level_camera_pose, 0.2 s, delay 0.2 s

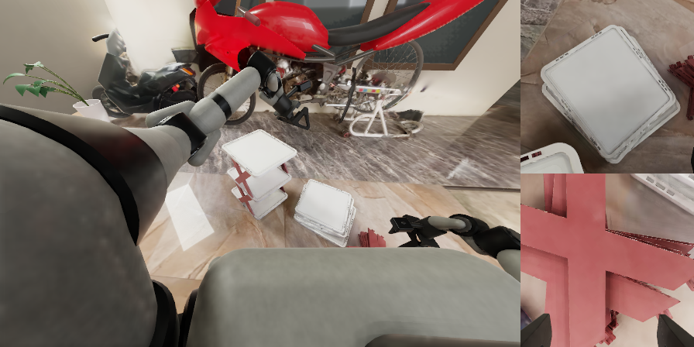R 499 574 222, -32 95 2, 7 0 100, 53. L 148 283 538, 70 71 4, 34 -28 -90, 89. Base. Camera 751, 0 71 70, 100 0 0
R625643306468595502507500600053 L537571384570571504534472410089 B500500500

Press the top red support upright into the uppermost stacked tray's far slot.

R627651302470595501507501600054
